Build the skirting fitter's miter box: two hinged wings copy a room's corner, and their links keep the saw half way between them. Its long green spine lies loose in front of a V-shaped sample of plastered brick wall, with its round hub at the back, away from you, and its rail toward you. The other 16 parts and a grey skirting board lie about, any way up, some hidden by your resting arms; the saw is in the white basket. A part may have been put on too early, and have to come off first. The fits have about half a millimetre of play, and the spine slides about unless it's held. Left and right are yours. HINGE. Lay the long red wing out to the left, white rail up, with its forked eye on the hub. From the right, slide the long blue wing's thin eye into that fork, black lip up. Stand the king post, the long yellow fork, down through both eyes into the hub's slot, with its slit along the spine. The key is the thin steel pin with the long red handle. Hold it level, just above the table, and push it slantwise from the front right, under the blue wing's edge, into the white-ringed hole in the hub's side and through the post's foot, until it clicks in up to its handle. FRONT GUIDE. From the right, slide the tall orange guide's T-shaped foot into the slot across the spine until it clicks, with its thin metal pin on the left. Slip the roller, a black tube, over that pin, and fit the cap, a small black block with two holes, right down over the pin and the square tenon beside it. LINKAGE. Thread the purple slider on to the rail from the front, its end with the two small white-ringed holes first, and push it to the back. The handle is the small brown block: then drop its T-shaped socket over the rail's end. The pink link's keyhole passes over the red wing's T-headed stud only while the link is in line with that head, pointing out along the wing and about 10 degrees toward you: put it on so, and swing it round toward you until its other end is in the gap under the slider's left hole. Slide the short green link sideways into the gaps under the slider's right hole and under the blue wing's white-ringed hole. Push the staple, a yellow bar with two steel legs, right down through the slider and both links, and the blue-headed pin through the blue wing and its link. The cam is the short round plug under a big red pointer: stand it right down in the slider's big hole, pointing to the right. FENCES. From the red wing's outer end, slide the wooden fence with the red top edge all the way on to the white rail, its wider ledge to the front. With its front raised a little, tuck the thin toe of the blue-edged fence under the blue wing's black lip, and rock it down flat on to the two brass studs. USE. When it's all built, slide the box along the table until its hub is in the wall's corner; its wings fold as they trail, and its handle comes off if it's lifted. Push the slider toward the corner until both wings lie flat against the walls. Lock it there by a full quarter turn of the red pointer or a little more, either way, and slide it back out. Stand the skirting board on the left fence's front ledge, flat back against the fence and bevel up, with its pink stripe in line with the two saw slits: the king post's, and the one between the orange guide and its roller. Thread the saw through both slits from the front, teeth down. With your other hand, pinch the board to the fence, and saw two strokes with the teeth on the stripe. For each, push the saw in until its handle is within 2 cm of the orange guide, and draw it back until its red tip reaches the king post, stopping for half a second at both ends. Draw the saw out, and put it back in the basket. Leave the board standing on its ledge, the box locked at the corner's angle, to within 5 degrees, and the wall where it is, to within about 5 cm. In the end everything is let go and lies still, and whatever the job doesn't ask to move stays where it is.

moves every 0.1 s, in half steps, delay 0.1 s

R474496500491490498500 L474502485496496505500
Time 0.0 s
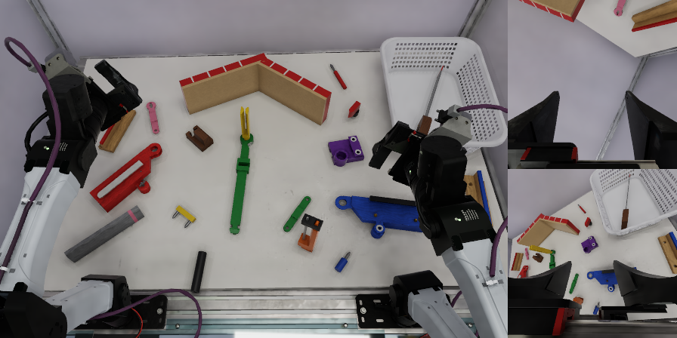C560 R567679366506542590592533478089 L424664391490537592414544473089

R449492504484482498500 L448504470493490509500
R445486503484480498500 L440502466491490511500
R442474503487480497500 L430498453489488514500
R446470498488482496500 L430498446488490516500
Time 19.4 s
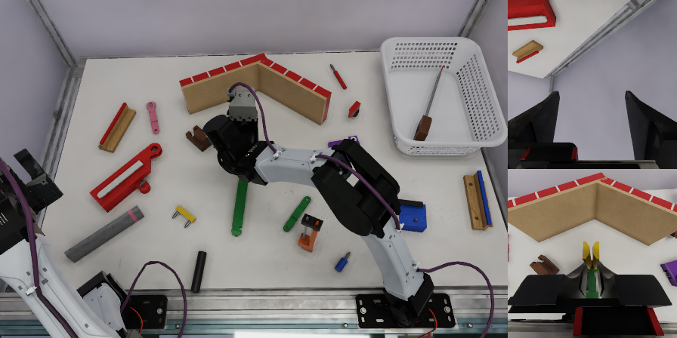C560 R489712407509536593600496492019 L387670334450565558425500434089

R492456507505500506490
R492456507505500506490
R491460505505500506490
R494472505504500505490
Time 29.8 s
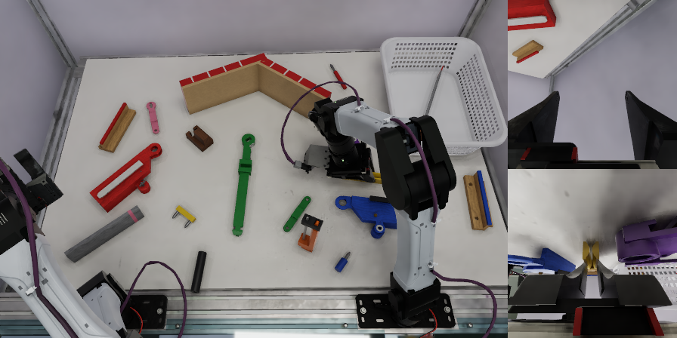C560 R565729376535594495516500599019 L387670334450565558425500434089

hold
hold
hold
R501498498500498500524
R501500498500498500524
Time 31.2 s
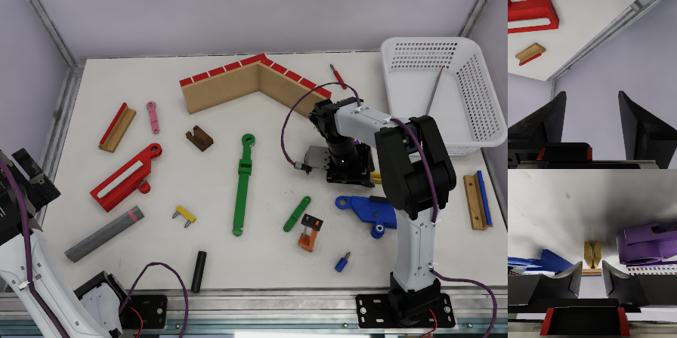C560 R565729376535594495516500599041 L388672338454568557423501436071

R486456505 L490496575501482493500
R482448507 L495490585502480497500
R485456503 L494482564506484499500
R479454501501504508500 L495490562506480499500
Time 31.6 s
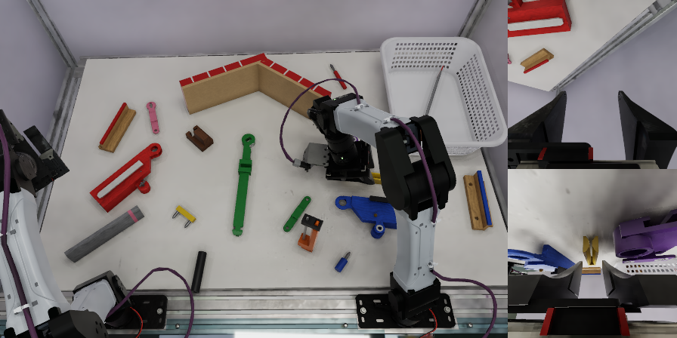C560 R564727377535594495515500599041 L388676351458575551424501436070

R473450502502506517500 L501494564504480501500
R464444507504508524500 L510496581504482501500
R471450505504508521500 L507496566504484501500
R471450505506508525540 L506500560505482504500
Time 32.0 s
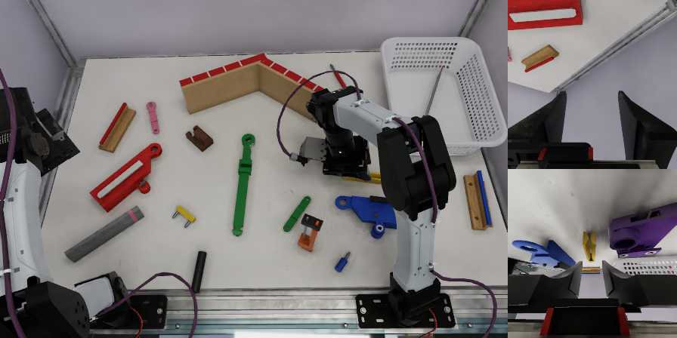C560 R561723378530595495516501599041 L391678361458577548426501433070

R469454504505510529540 L514498561506482505500
R464450507506510535535 L521500577507482508500
R471454508505510529509 L518498562506486505500
R470460510507510531505 L517502556506484505500
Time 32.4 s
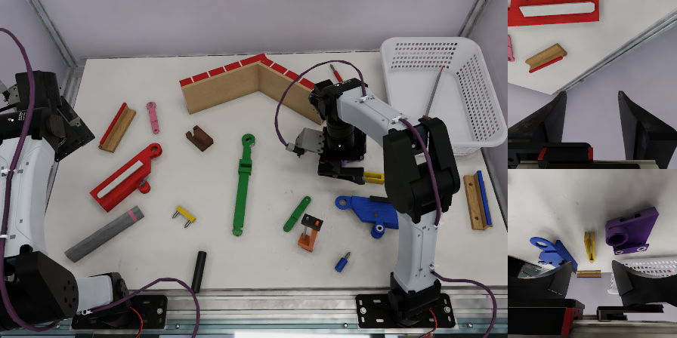C560 R557720378520598495518502598083 L394681369456577545428499431070

R465468509504508534500 L523502556508484506500
R460470512506508538500 L532504570508484509500
R466470514508506532500 L527504556507488508500
R461470521512506534500 L526506551508486509500
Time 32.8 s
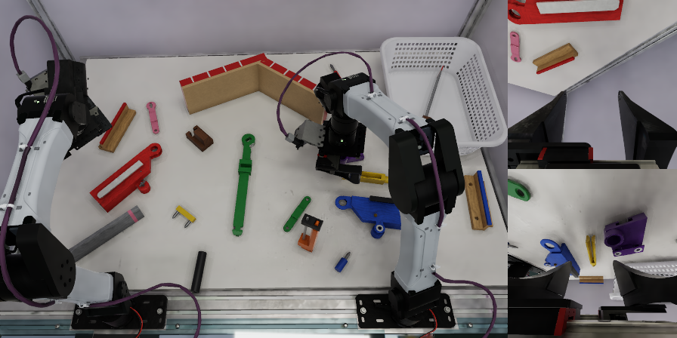C560 R554719379506600493522505597088 L401685379454577544429497429070

R456470527515504537500 L529504550510486510500
R450474532515506542500 L539508561511486511500
R460474529514504534500 L532506550508488509500
R458476531515502537500 L533510546510488510500
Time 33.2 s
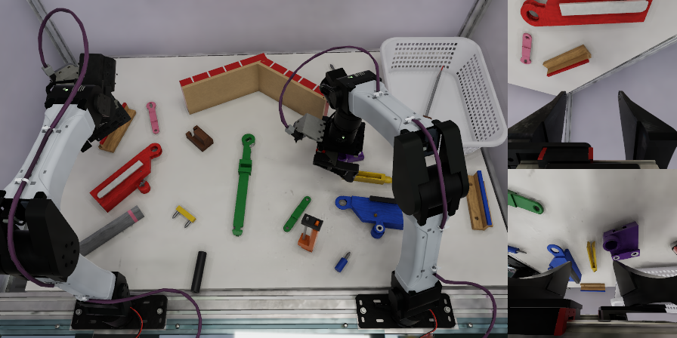C560 R550719380495600495524506597088 L407688385451575544430496428070

R455476529513502538500 L535506543511486511500
R450476532515502542500 L546510551513488513500
R460476525513502535500 L537506541510490510500
R458476525515500537500 L537512537511490511500
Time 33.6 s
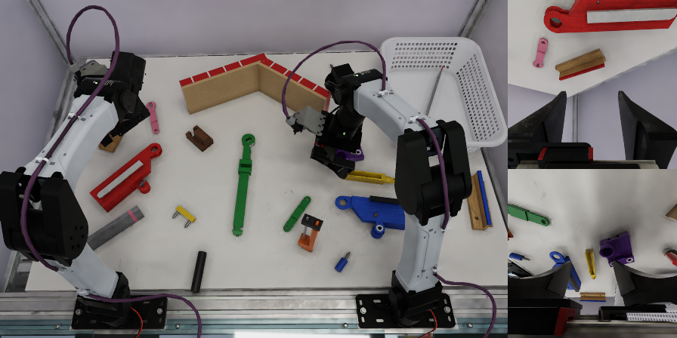C560 R546718383480598498525507596088 L416694393448573545431495428070

R456478524513498538500 L540510536513490513500
R454478527515498542500 L551514542515490514500
R462476523513498535500 L541508535511492511500
R460474525515498537500 L542512530514492511500
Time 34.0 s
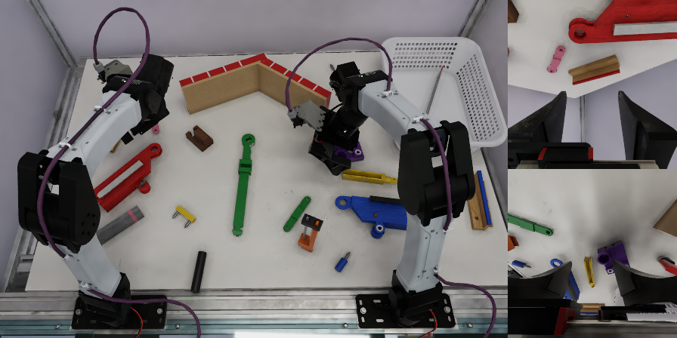C560 R542718385467595501525508596088 L425699398446570547431494428070

R458470525518496539500 L542510527516490512500
R454468527519496545500 L553516533517490513500
R460468525517496536500 L542512527514492511500
R460462529519496537500 L546516523516494512500
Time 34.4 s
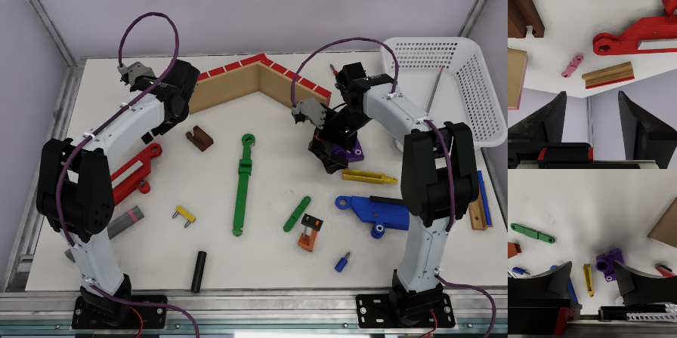C560 R538719387455589504524508597088 L434703401444567549431495428070

R458460528519494540500 L545512520517492513500
R456460527519494545500 L556518523519492515500
R463460525517494536500 L544514519516494512500
R462456526521492539500 L546518513516496512500
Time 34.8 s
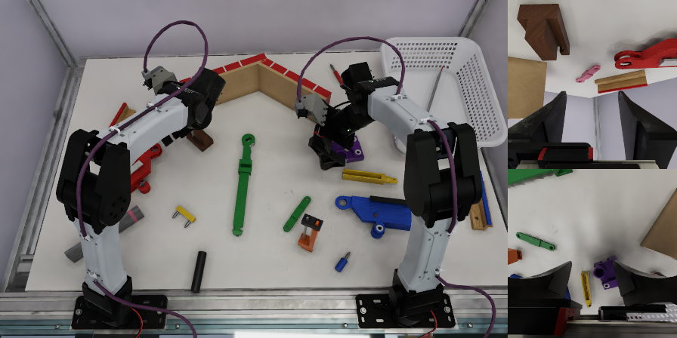C560 R535718389444582507523507597088 L444709404443563553430496429070

R459450524521490542500 L544514511519494512500
R459448524521490544500 L546518513520494513500
R459438527525488550500 L550532511517496513500
R458432525528486555500 L545536507517498513500
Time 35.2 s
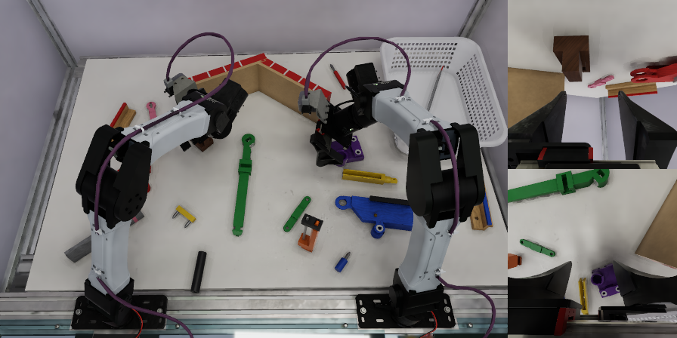C560 R532716391435575509521506598088 L451713405442559556429498429070

R463436522527488546500 L524520508515494509500
R463428519528486549500 L505502509514494508500
R464420517531484552500 L493490509511492509500
R466414514533480556500 L485484509509492507500
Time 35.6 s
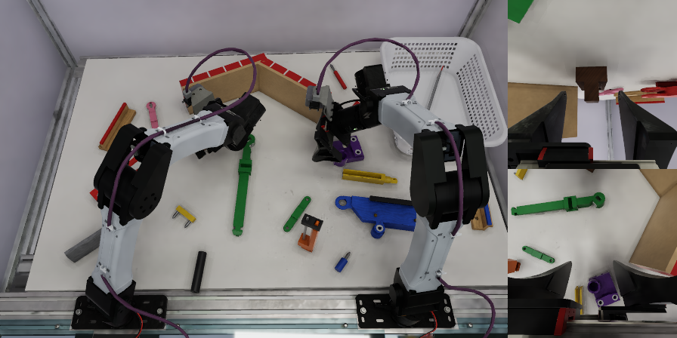C560 R529713393422562512518503598088 L459720405442556560428499431070

R473414509534480554500 L485486506508494509500
R475418509532480547500 L486486505505494509500
R478422503529482540500 L486486505505494509500
R480426500527482536500 L486488502504494508500
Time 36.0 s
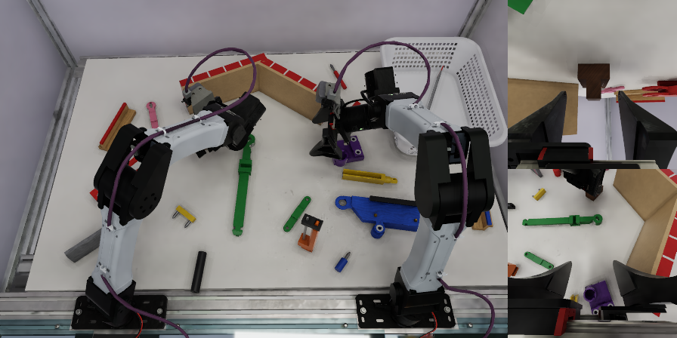C560 R527708395411544513513497599088 L459719405442554561428501430070

R485432496526484532500 L488494499501496508500
R489434494524484531500 L491500495498498506500
R492436494524484531500 L494502495
R492442494520486526500 L498502496
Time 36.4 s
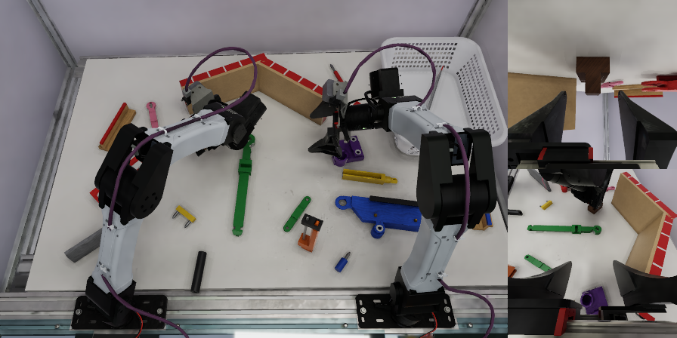C560 R525703395406532512509491599088 L458718406439551561430500429070

R492448494517488521500
R491454495516490515500
R492458494513492513500
R494460495511492511500
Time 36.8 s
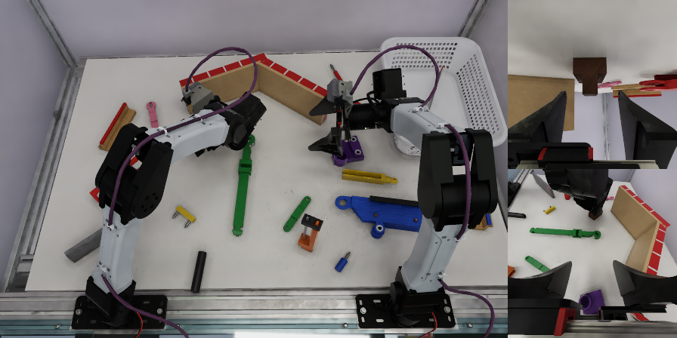C560 R525701395404526510507488599088 L457718406438551560430499429070

R494462495511494511500
R495466496510494510500
R497476498507496508500
R498490499
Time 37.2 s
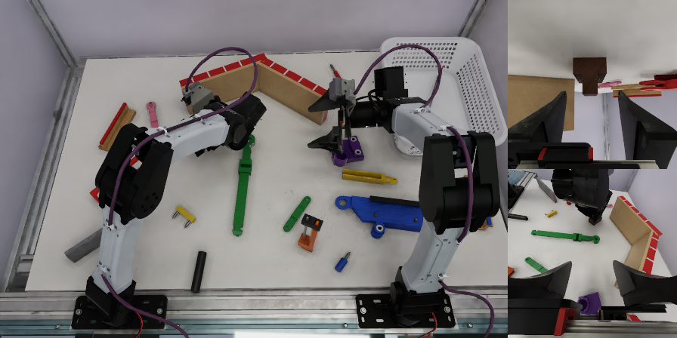C560 R524697394403522509505483598088 L457718406438551560430499429070

hold
R502506501
R502508501
R502508501
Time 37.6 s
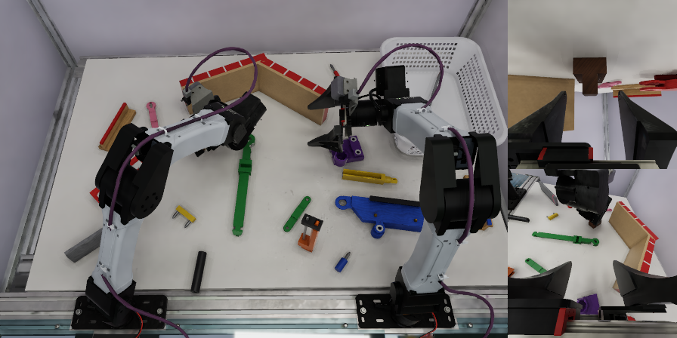C560 R524695394402520508505482598088 L457718406438551560430499429070

R502508501
R500508500
R500506500
R500506500
R502506501
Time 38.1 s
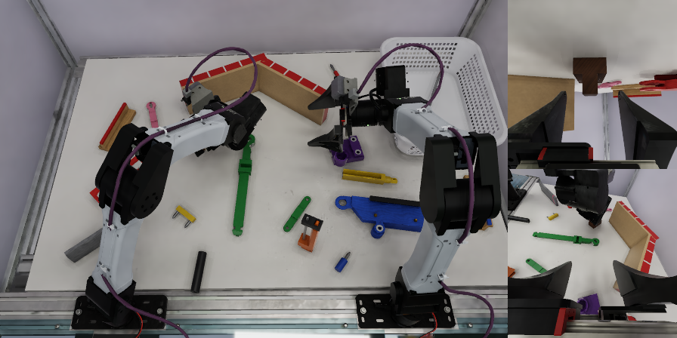C560 R524695394402520508505483598088 L457718406438551560430499429070

R502506501
R502506501 L498514509502500497500
R502506501 L497526513
R502506501 L496530515504500495500
R500506500 L488540509
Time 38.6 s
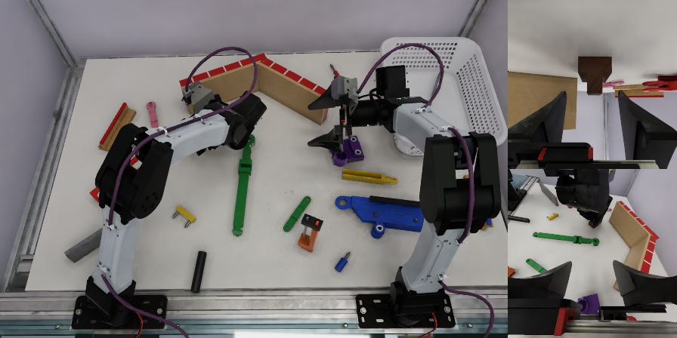C560 R524695394402520508505483598088 L458718407439550561430502429070

R502506501 L483546502496500502500
R502506501 L480548497492500504500
R500506500 L482542494491502505500
R500504500 L482540491491502505500
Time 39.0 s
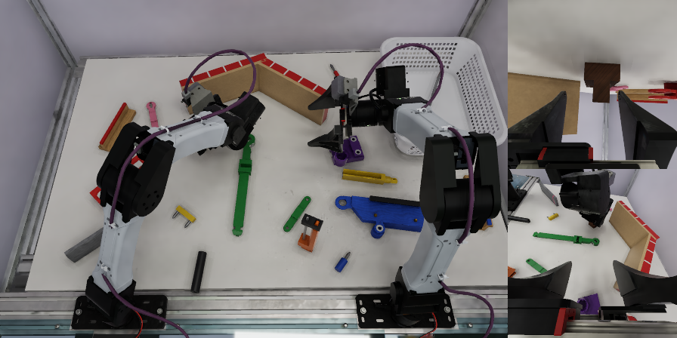C560 R524695394402520508505483598088 L458721409440550562430505428070

L482538491491500505500
L482536491491500505500
L480538490491500505500
L480536490491500505500
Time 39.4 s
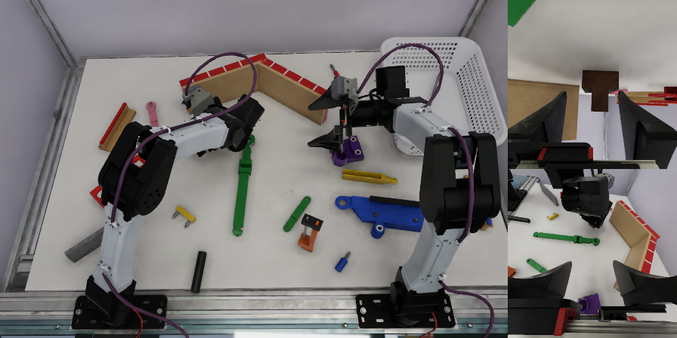C560 R524695394402520508505483598088 L458723409439550562430504428070

L480532490491500505500
L483530489491500505500
L483528489491500505500
L484526488492500504500
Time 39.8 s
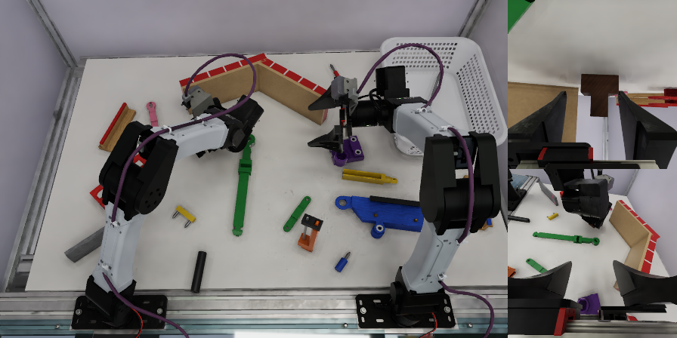C560 R524696394402520508505483598088 L457724409439550562430504428070

L484524488492500504500
L484524488492500504500
L486520489492502504500
L492514494495502504500
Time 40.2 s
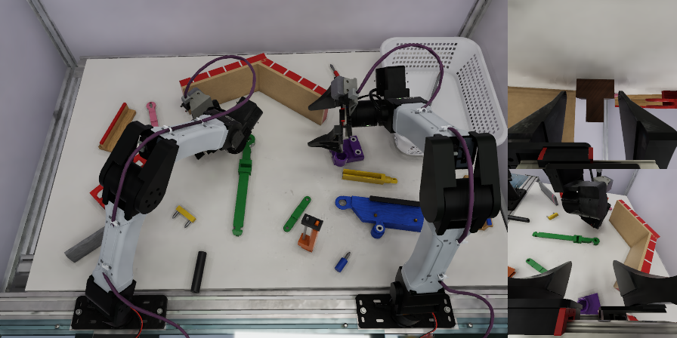C560 R524696394402520509505483598088 L456725408439550561431502428070

L497508498
hold
hold
hold
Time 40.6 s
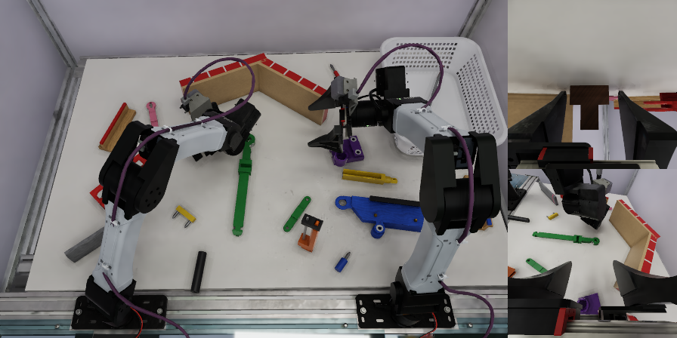C560 R524696394402520509505483598088 L455727408438551560430500429070

hold
L500500500500500500460
L500500500500500500460
L500500500500500500460
